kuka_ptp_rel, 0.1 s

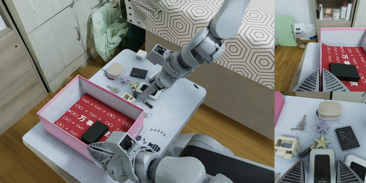R joints 34 -27 -146 -117 141 17 -42, 535 -86 27, 50 7 -86, 14 -99 0, 70. L joints 100 11 -1 -145 -23 54 21, 497 249 101, 85 6 -52, 7 -100 0, 4. Camera 191 442 787, 37 -50 -78, -80 -60 0

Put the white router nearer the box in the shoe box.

R: PTP_REL {A1 -0.16, A2 0.08, A3 -0.04, A4 0.33, A5 0.00, A6 -0.06, A7 0.20}
R: GRIP(72.1)
L: GRIP(0.0)
